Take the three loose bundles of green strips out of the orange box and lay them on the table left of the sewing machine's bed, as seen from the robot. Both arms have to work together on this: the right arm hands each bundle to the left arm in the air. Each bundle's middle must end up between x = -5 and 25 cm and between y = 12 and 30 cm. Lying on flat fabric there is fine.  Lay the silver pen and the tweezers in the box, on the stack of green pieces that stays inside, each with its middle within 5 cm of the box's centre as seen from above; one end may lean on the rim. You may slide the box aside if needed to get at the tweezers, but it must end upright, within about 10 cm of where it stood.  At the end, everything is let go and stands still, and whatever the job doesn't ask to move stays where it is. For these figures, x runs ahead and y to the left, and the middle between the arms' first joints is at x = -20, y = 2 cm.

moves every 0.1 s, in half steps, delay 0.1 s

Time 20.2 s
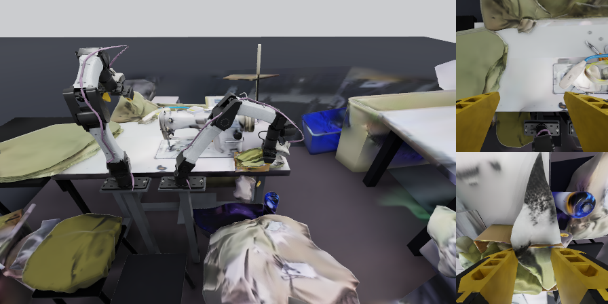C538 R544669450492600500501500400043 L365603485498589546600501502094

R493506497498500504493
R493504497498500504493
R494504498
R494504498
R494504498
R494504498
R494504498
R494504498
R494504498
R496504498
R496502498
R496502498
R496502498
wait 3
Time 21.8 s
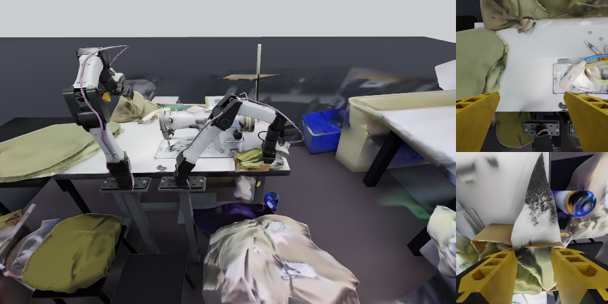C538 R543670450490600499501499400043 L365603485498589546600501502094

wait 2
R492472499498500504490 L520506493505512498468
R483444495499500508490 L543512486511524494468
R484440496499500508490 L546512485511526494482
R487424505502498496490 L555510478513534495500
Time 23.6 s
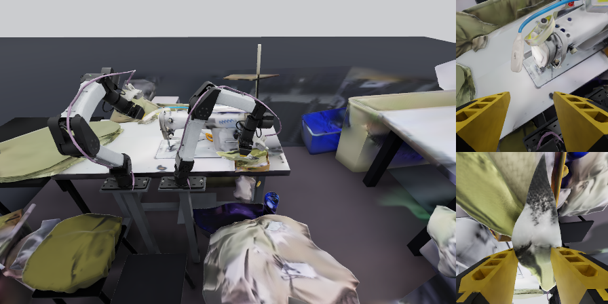C538 R509657448477597492506493400043 L392615467532579553585500447063

R464446535519498476500 L549516477511534494500
R457448534519498476490 L553514477514536493500
R467452532519498476490 L549516477511532494500
R461450536521496476504 L550516474512532492500
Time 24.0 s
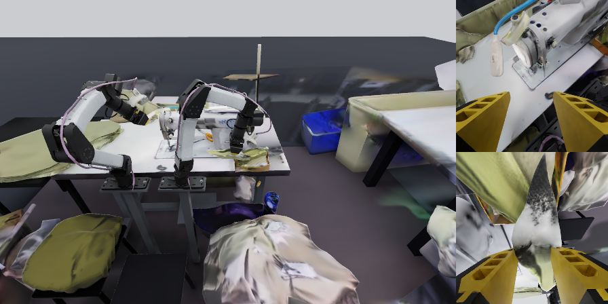C538 R498654449478597491509493401043 L399619462542576550575501434063

R455450535523498477500 L552514474515534491500
R463454532522498479490 L544512478512530492500
R457452534523498477490 L547512476512532492500
R451454534522498479504 L551512476515536491500
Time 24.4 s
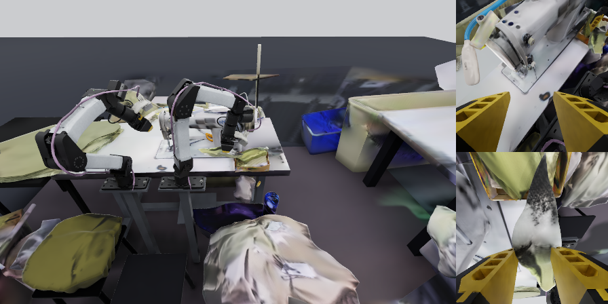C538 R490652450480598492510494401042 L405622458550573547566503425063

R457460530521498481500 L546512478512532492500
R450458531523498482500 L547512476513532490500
R444458529522500483490 L551510478515534489500
R453462528521498485490 L545508480513530490500
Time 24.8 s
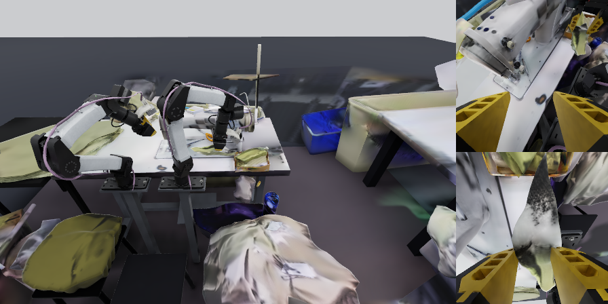C538 R479650451482598492513494401042 L412626454559569541552505415063

R448460530523498486504 L546510478513532490500
R442462530523500486500 L550510480515534489500
R451466529523498488500 L543510481513530490500
R444464529524500489500 L543514486515526491500
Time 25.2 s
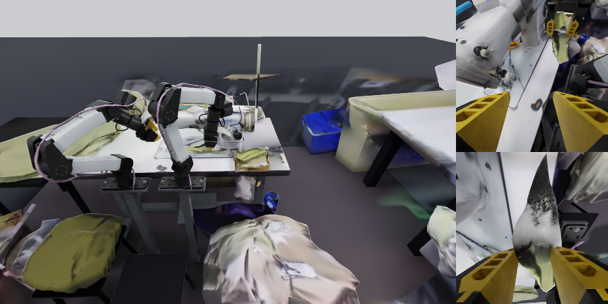C538 R469648453484598493517495402042 L418629450567566534538508408063

R439464531526500489500 L547514492515524491500
R449468528524500489500 L540512493512520492500
R448466526526502489500 L536516507509510493500
R452468525527504492500 L534518517507502494500
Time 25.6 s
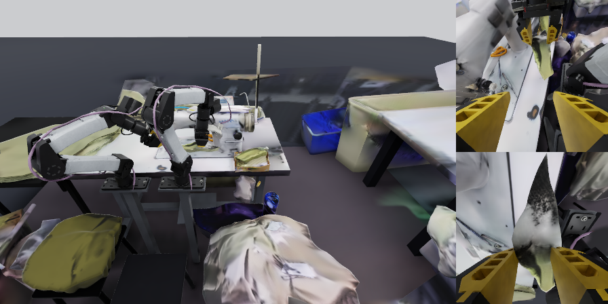C538 R460647454485599494518497402042 L424632448572563528528511405063

R448470526527500494500 L537526516504500495500
R466470525527502494500 L526518515
R471472522527504494500 L523512516
R472474519524504495500 L520508515502496496500
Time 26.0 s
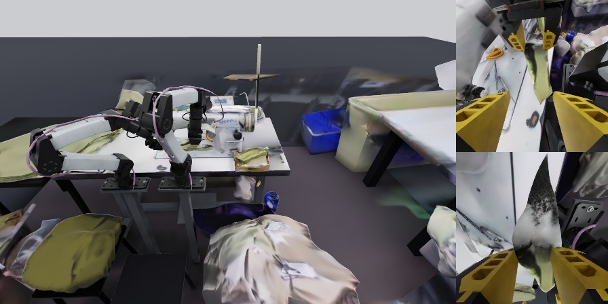C538 R454646454487599495519498402042 L428637448573563528526511404063

R471474518526502496500 L519514510
R474472520526502496500 L518518510
R479474519526502496500 L516516509
R479474519526500496500 L514512508501498498500
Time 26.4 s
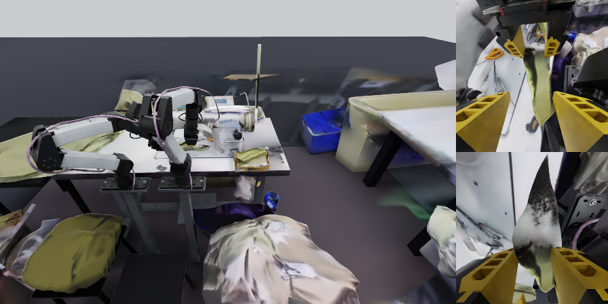C538 R450646453488599495520498402042 L430639449572563527526511404063

R479474519525500498500 L514510508
R479474519525500498500 L515510506498500499500
R484474522525500498500 L511510505
R489476521525500498500 L507506505
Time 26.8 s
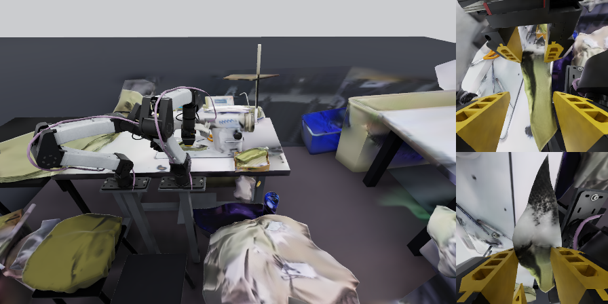C538 R447646453488599495520498402042 L432641450572564526526510404063

R495476522525500498500 L506502502
R495476522527500498500 L504500502
R495476522527500498500 L504502502
R494476524527500498500 L504502502
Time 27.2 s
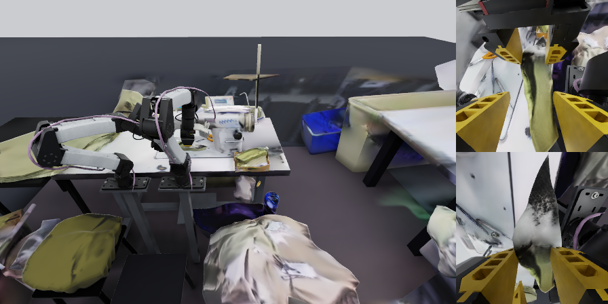C538 R447646453488599496519499402042 L432641450572564526526510404063

R497478523522498499500
R500484522518498499500
R501490518511498500500
R502490516509498499500
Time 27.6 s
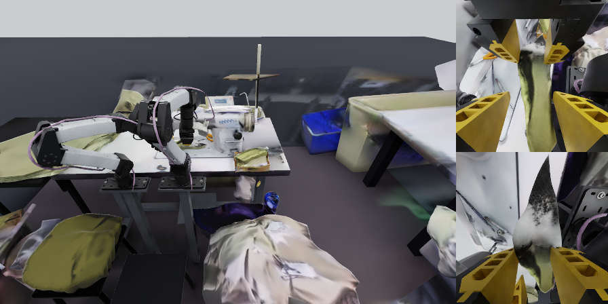C538 R446644454489599504519506402042 L432641450573563527527510404063

R502492512507500499500
R501494507
hold
hold
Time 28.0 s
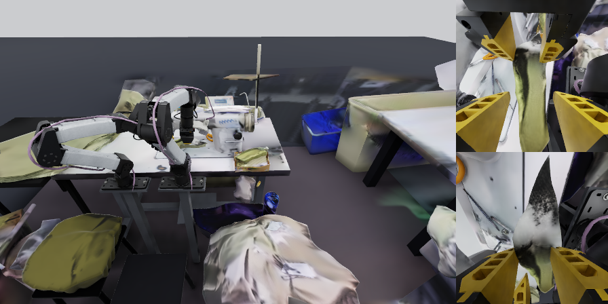C538 R446643456489599507519509402042 L432641450573563527527510404063

hold
hold
L501500498500500500463
L501500498500500500463
L500500500500500500480
